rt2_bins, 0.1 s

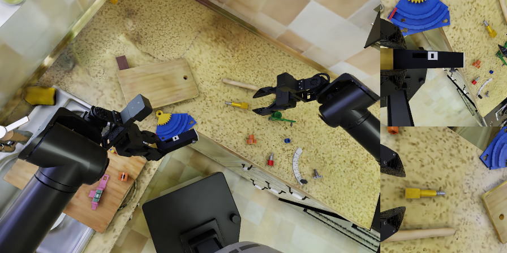R 462 -366 65, 22 39 -90, 88 -47 1, 53. L 411 60 163, -35 -58 -74, -90 0 43, 32. Camera 363 79 799, 13 -20 -97, -36 -92 14

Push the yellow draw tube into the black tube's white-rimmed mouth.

0 128 127 128 128 128 127 106 128 128 128 128 128 128 255
